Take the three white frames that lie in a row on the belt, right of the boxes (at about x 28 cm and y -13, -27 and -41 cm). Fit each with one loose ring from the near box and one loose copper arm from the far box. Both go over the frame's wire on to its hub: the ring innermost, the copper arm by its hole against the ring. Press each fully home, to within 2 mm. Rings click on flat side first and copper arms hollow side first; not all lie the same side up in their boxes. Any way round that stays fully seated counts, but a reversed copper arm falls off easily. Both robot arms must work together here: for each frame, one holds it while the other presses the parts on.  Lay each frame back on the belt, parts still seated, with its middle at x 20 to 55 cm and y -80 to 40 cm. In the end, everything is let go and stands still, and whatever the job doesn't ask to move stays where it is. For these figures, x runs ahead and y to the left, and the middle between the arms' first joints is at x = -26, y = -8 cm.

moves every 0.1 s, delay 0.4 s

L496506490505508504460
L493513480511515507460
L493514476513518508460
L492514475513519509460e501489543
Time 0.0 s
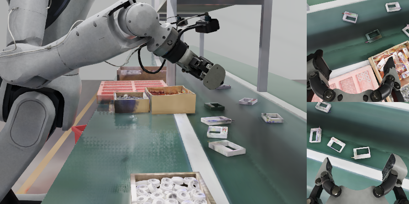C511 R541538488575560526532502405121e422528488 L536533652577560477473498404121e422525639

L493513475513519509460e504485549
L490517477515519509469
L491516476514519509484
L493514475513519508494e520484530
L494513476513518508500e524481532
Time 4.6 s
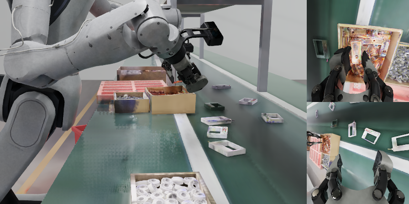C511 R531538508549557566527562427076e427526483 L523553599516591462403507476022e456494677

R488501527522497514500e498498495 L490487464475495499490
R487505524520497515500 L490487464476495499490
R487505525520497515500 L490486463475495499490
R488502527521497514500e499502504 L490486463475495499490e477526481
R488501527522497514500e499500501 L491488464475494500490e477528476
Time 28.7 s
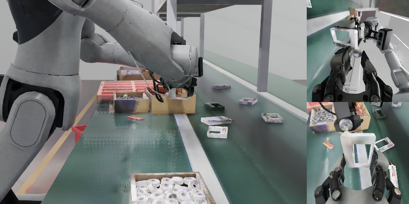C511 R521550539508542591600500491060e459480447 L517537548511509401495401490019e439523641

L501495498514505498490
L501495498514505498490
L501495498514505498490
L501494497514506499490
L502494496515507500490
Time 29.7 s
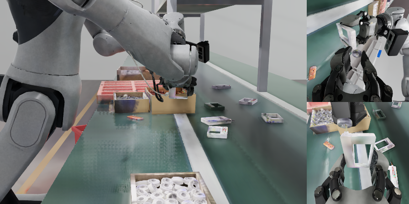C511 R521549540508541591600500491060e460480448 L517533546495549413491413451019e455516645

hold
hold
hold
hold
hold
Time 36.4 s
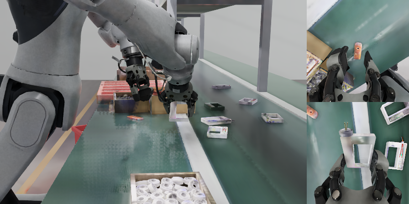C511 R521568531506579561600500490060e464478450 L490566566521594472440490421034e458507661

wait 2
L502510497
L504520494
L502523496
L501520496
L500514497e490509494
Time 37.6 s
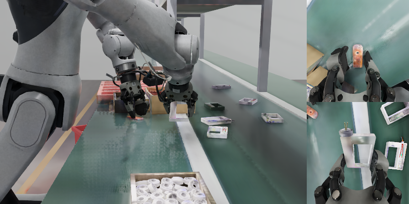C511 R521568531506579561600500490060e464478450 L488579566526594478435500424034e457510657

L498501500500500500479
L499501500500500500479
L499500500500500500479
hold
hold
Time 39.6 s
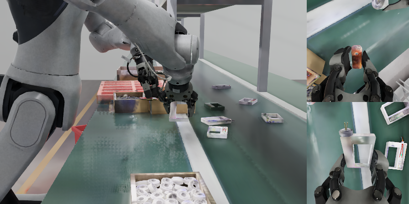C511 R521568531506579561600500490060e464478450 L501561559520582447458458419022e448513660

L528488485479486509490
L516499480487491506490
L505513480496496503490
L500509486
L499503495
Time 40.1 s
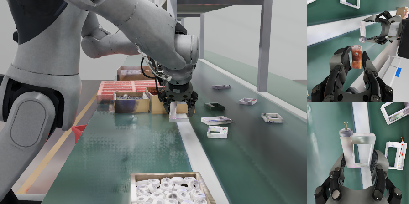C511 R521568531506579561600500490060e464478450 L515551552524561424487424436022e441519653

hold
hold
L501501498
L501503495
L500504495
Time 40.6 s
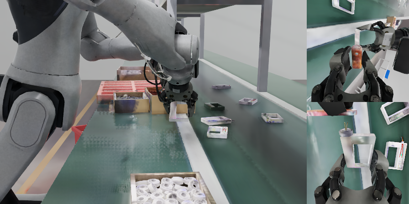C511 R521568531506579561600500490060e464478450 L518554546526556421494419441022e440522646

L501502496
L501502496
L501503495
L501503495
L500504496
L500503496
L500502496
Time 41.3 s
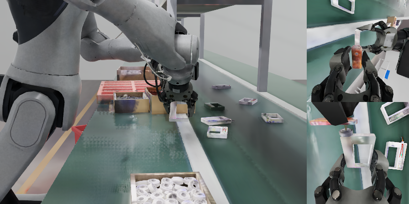C511 R521568531506579561600500491060e464478450 L518555544526556421494419441022e440522644

L500502497
L500501498
hold
hold
hold
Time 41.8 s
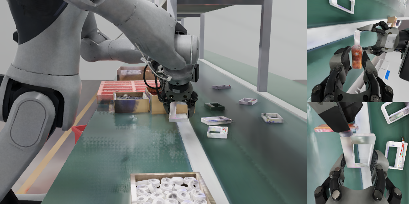C511 R521568530506579561600500491060e464478450 L518557542526555421494419441022e440522643

hold
L500500500499501500514
L500500500499500500513
L500500500500500501510
hold
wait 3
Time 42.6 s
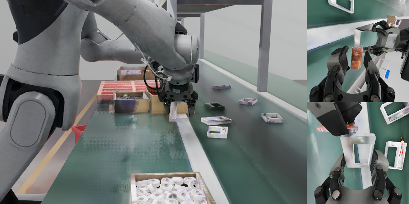C511 R522568530506579561600500490060e464478450 L518557542526555421493419442032e441522642

L502493509
L503488518
L501486527502502498493
L496487530504505497493
R507503478491504503490 L488494534510511493500
R514505456482509505490 L481501535514516489500
R520504446479511505490 L477505536515519489500
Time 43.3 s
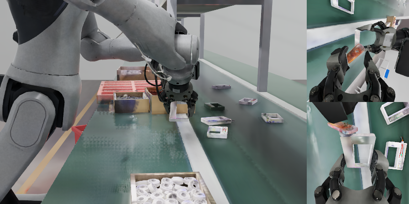C511 R521568531506579561600500490060e464477450 L518554546525555421493419441032e441521646

R521504444479511505490 L476505536515519490500
R521504445479511504490 L478505536516518489500e500484527
R520503447479511504490 L477505535516519489500e498484524
R522507456484509504490e513506511 L477504534515519489500
R527511465488506503490e515511516 L478505536515519489500
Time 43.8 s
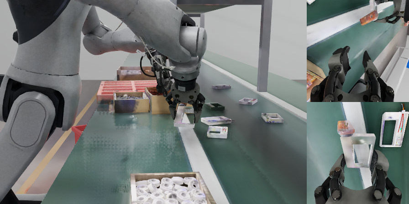C511 R526570514505592539598504478060e465475450 L509553563514568428466435432027e442515662

R527513478494503502490 L477505536515519489500
R526511487 L477505536516518490500
R525510490 L476505535516518490500
R524511489 L476504534515519489500
R518515491 L476504535515519490500
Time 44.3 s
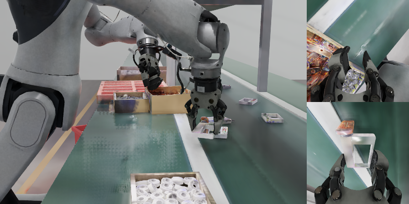C511 R538574491502599510593501464060e472476455 L497556581507584446432464436027e441505675

R514517494 L475505535515519490500
R506515497 L480511527513515492500
R502511498 L483518519510512494500
R500506499 L489512509505507498500
R499503499 L493505503
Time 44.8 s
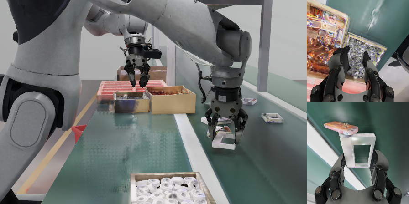C511 R550579486503600509593501464060e479479464 L486558600510594468410496457027e438495685

R499502499500501500517
R499502499500501500517
R498501499500500500514
R498501499
hold
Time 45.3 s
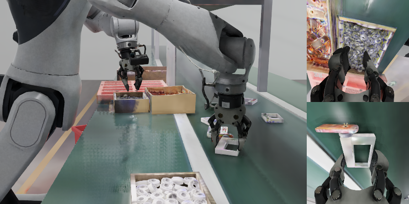C511 R551582485503600509593501463060e481482468 L481563606513597478405506471027e435491689

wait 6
R500487501
R499473501501500499500
R502475525508496492500 Le503495502
R502486547513492487500 Le504494503
R496495560515490486500 L502499501
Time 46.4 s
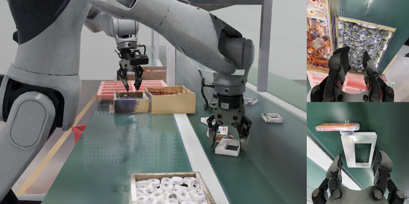C511 R550582485502600509593501463075e480481466 L481563606513597478405506471027e435491689

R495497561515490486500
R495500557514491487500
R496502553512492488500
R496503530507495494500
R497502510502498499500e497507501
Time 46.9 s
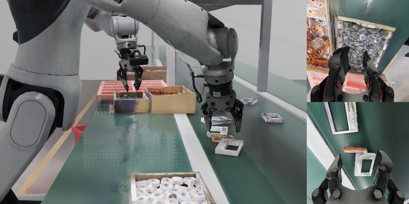C511 R551574505519594528596489473075e475479459 L481563606513597478404506471027e436490689

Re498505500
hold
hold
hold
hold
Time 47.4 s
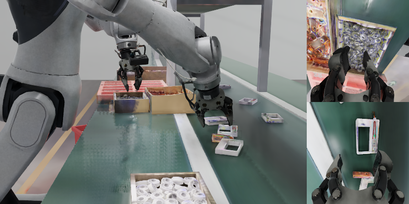C511 R550575521527586542596480479075e472483458 L481563606513597478405506471027e436490689

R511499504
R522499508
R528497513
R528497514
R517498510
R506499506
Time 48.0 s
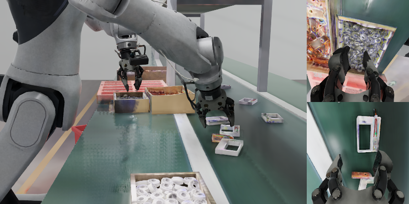C511 R552575521527587541596480479075e473484460 L481563606513597478405506471027e436490689

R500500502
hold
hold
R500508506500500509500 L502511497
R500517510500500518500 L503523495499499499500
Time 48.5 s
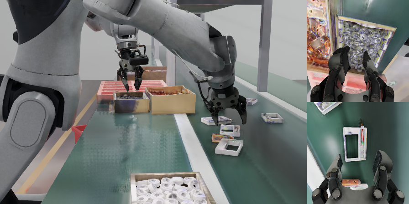C511 R560575525527587542596480479075e480485469 L481563606513597478405506471027e436490689

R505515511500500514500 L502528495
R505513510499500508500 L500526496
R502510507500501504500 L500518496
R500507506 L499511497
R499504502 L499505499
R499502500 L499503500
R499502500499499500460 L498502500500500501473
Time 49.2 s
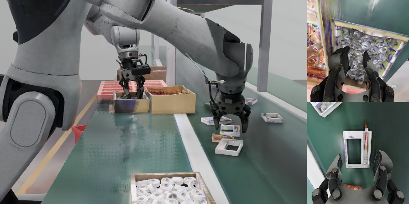C511 R560581528509590541598499479075e486488482 L483573604514596477405507470027e436494686

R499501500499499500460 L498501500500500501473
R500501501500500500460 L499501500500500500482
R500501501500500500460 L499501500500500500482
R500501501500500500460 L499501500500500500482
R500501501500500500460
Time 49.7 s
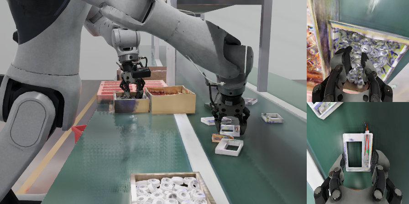C511 R560582529509591541598500479062e487489485 L483575604514596477405506470019e437496685

R499500500
R499500500
R499501500
R500501500
hold
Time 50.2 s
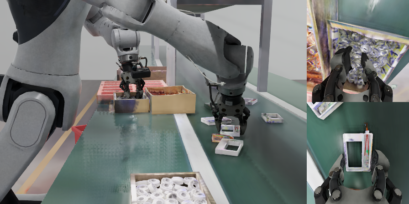C511 R561582529509591541598500479062e487489485 L483575604514596477405507470019e436496685

R500496500 L499496500
R500491500 L499491500
R492480500502500489490 L504477493498499503490
R486471499504499479490 L509465486497497505490
R458475496512497487490e456490430 L523468467493493510490
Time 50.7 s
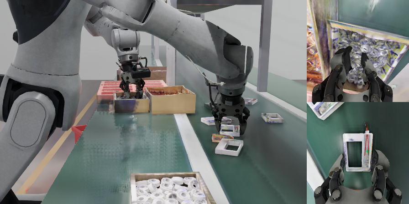C511 R560582529509591541598500479062e486488483 L483575604514596477405506470019e437496685

R439484495518495498490 L529477451489489516490
R436492492519496502490 L535481446488488518490
R437492494519496503490 L534482447488488519490
R437493494519496504490 L534483448489488519490e543503460
R437494494519495504490 L533483448489488519490e542496461
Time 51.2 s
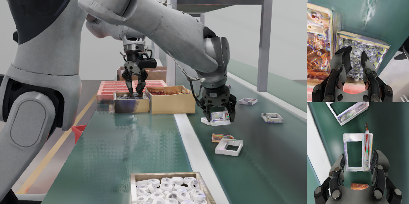C511 R550573531523582553597486481062e475485463 L485564595501596471408490463019e444498680

R436495494518495504490 L534483449490488519490
R436494495518496504490e466499485 L532483448489488520490
R461497496510498503490e478501492 L529485450490489518490
R487501496502500502490 L526489452491490516490e525490459
R501498500 L515499462495494510490e519489471
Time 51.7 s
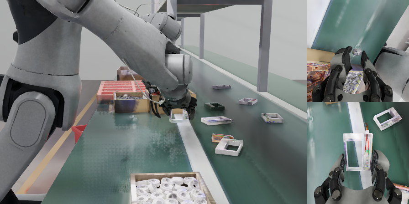C511 R519567530514558580599496486062e456483447 L500556568476583449429449451019e463504659

L507510475499498503490
L501507487
L500501496
hold
L502499501
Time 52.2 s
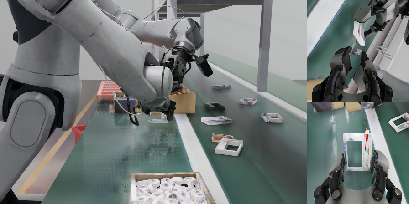C511 R506567528510549587599500489062e449483444 L511552546466566433453427451019e474503640

L502499501
hold
hold
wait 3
L499502498501501500490
L499504497502502501490
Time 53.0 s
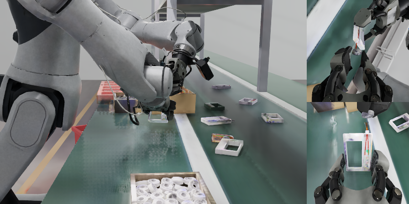C511 R506566528510549587599500489062e449483444 L511554543466566433454426451019e475503636

L498505494
L499505494
L498505493e506493499
L499505493e507492499
L499506495
L499506494
L498504493
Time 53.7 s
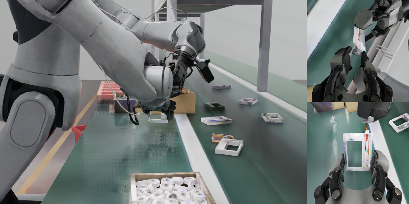C511 R506566528510549587599500489062e449483444 L511555541464566434454426451019e476502634

L499504495
L499503496
L499503496
L499502498e504495501
Le504495502
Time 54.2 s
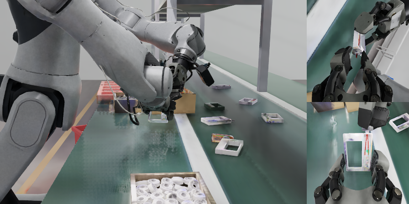C511 R506566528510549587599500489062e449483444 L511558538464567435453427451019e477500632

hold
hold
hold
L499500499500500500516
L499500499500500500516
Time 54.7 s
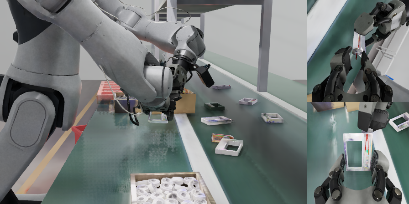C511 R506567528510549587599500489062e449482443 L511558537464567435453427451019e478499632

L499500499500500500513
R500501498
R500501498
R500501498
hold
L501494508
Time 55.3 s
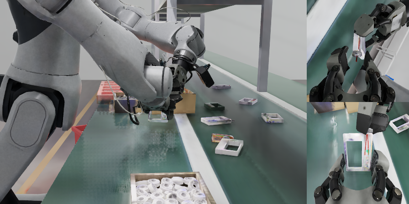C511 R506566529509548587599501489062e449483444 L511558537464567435453427451033e478499632

L502489516
L505487524501498499500
L505486526502497499500
L504492534507492495500
L504499542512486492500
L501503545514485490500
L499504544514485490500
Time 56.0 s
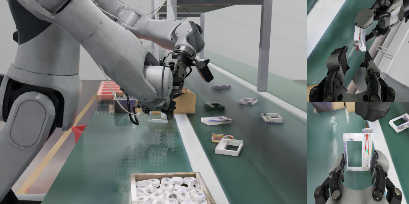C511 R506566528510548587599500489062e449482443 L511554543465568435454427449034e477498639

L499503543514485490500
L500504544515485490500
L500504543515485490500
L499504542514485491500
L499504542514485491500
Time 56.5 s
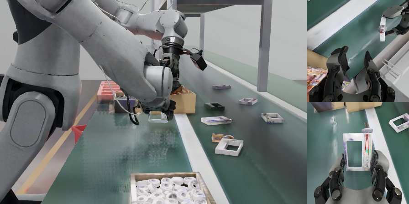C511 R506566528510548587599500489062e449482443 L513554564493585447462449423034e471496660

L500504543514485491500
L500503542515485491500
L500504543515485491500e453550488
L500510535511485492500e454549484
L502518534510484494500e460539484
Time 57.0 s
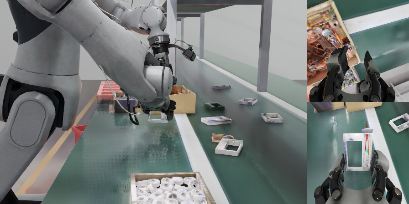C511 R506566528510548587599500489062e449482443 L514556587520594474482478404034e463494672

L499515519505490498500e477521490
L497507505
hold
hold
hold
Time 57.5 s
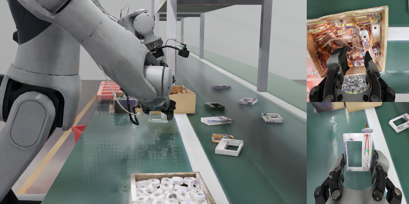C511 R506566528510548587599500489062e449482443 L516560603536593500502499400034e449507669

L505511501
L510523501
L508528501
L507526501501500500500
L505518500e489513486
L502511500e489511487
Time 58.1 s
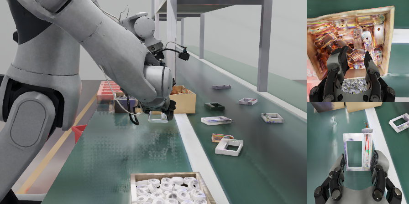C511 R506566528510548587599500489062e449482443 L517564604537593501503500400034e447509667

L500505500
L500503501
L500501500500500500466
L500501500500500500466
L500501500500500500478
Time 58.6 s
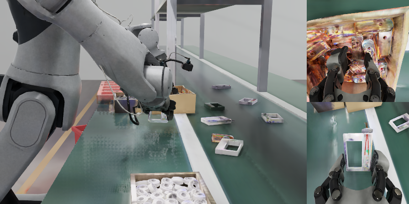C511 R506566528510548587599500489062e449482443 L520572604537593501503500400034e443514662

L500501500500500500478
L500501500500500500478
hold
hold
hold
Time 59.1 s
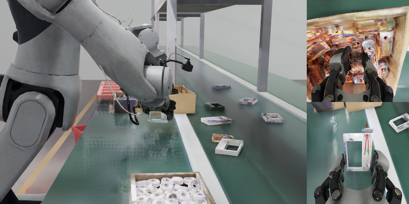C511 R506566528510548587599500489062e449482443 L520573604537593501503500400023e443514662

hold
L500496500
L500492500
L501476499499500500490
L502463497498501499490
L500466480490506497490e494502500
L495476464482511497490e480510494
L487488455478512499490
L488490456478512498490
L487492456478512499490
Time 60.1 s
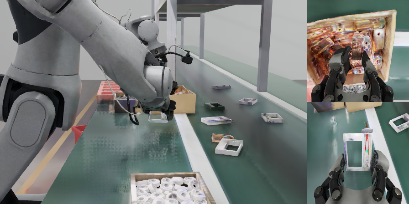C511 R506566528510548587599500489062e449482443 L519566604536593500502499400023e445513663

L488492457479512499490
L489493457479512499490
L489494457479512499490
L489494458479512499490
L489494458479512499490
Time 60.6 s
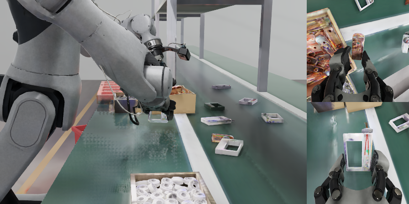C511 R506566528510548587599500489062e449482443 L515557582535584458478464409023e434518659

L490498459481510500490
L491502460484509500490
L493508467491505500490
L497512476e501505480
L498508487e499503487
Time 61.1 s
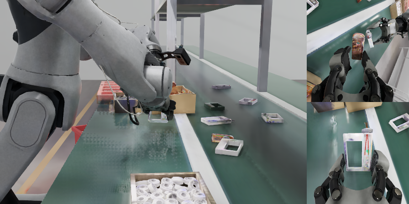C511 R506566528510548587599500489062e449482443 L509552556522555420456432441023e430522652

L499502495
hold
hold
hold
L501503501504502501490
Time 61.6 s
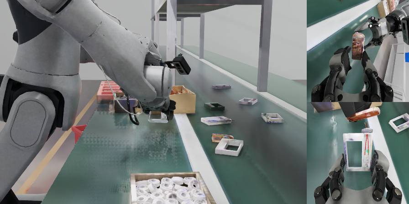C511 R506566528510548587599500489062e449482443 L506556544517546413453426452023e431524643

L501505501507504502490
L502501500504503501490
L502499499
hold
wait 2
L500498499
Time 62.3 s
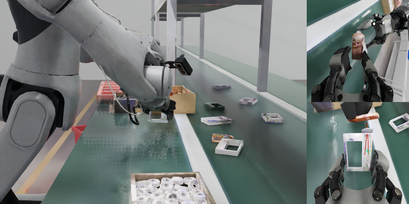C511 R506566528510548587599500489062e449482443 L507557544513551415453428449023e434524643

L499498499501501501490
L499499499
L501499498
L500501497
L500502497
L500503496
L500504496
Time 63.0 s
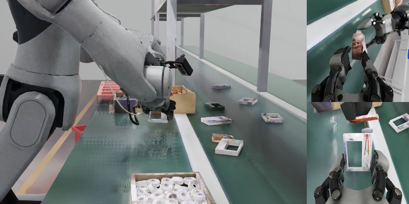C511 R506566528510548587599500489062e449482443 L506557544512552416453428449023e435524643

L500504495
L500504495
L500502496
L500502497
L500502498
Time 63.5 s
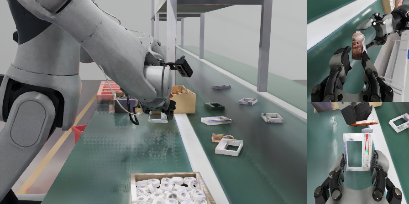C511 R506566528510548587599500489062e449482443 L506558542512552416453428449023e435524642

L500502498
hold
hold
hold
hold
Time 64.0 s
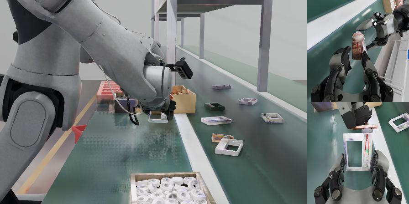C511 R506566528510549587599500489062e449482443 L506560540512552415453428449022e435524640

L499501499
L499502498
L499503498
L499504498
R499499502 L499503499
R499498503 L499502500
R500498503 L499502500
R500498503 L499502500
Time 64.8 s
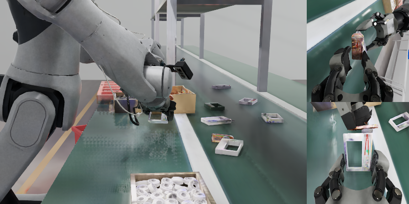C511 R506567528510549587599500488062e449482443 L506560539512552415453428449022e435524640

R499498503
R500498503
R500498502
R499498502
R499498503
R500498502
R500498502
R500498502
R500498502
R500498502 L500502500501500500514
R500498502 L500502500501500500513
R500499502 L500501500501500500510
R501502498
R501502498
R501501498
R501501498
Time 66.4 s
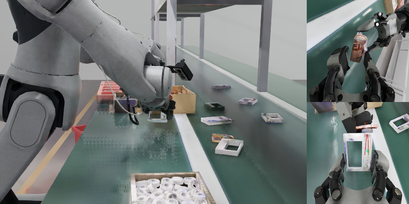C511 R506566529509548587599501489062e449483444 L506561539512553416453429448032e435524640

R501501498 L500493508
R501501499 L501487517
R501502498 L505487527501501498500
R500501498 L505488530503504496500
R514504500491504502490 L504494531506511490500
R528506502482509505490 L505497529508516485500
